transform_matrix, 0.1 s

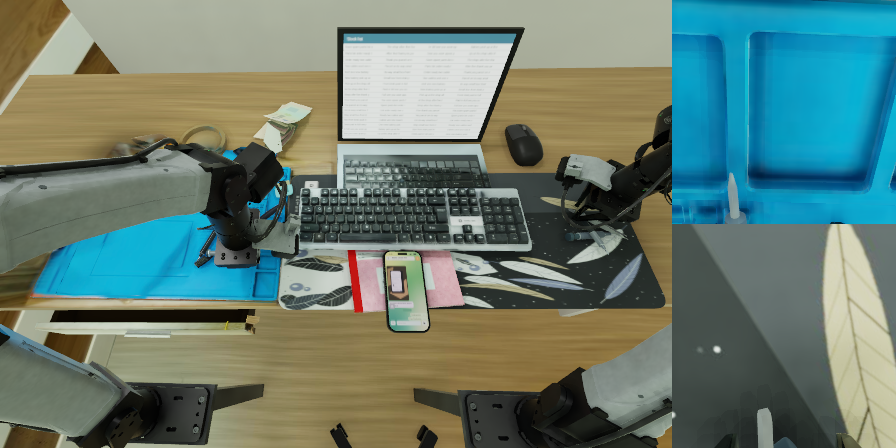R 357 -476 28, 7 8 -99, 88 -47 3, 28. L 257 175 15, -3 11 -99, -100 -8 2, 32. Camera 56 -5 551, 45 2 -89, 2 -100 -1
right matrix: 0.467 0.881 0.074 0.357 0.877 -0.472 0.084 -0.476 0.108 0.026 -0.994 0.028; gripper: 0.028
left matrix: 0.082 -0.996 -0.029 0.257 -0.990 -0.085 0.112 0.175 -0.114 0.020 -0.993 0.015; gripper: 0.032

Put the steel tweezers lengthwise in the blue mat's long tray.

right matrix: 0.474 0.877 0.075 0.356 0.870 -0.480 0.112 -0.471 0.134 0.012 -0.991 0.024
left matrix: 0.092 -0.996 -0.007 0.262 -0.988 -0.092 0.127 0.177 -0.127 -0.005 -0.992 0.014
